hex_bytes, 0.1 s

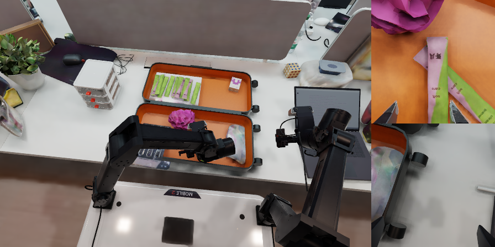R 387 655 354, -4 83 56, 100 0 7, 88. L 67 783 374, -9 83 56, 97 -5 23, 43. Camera 842, 2 85 52, 100 -2 0

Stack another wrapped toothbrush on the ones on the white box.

80080080080080080000081A81F8857EC7FE7F6801
